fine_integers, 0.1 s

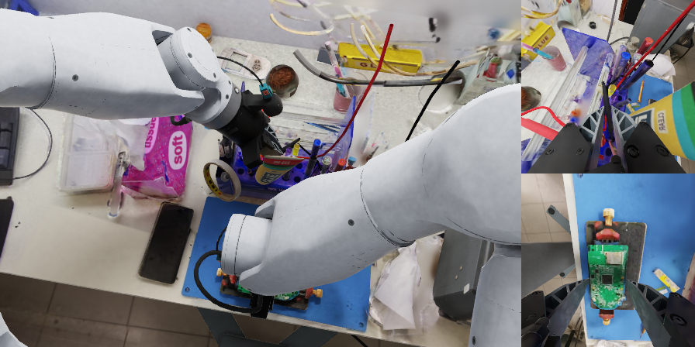R 222 6 40, 0 -5 -100, 100 0 0, 55. L 431 33 149, 6 -56 -82, -95 -30 13, 11. Camera 121 2 790, 38 7 -92, 18 -98 0
22250,639,3998,21990,21925,-533,5504,43088,3320,14910,21587,-15171,5414,1064

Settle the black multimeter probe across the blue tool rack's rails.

22250,639,3998,21989,21926,-532,4646,43083,3346,14939,21603,-15178,5418,369
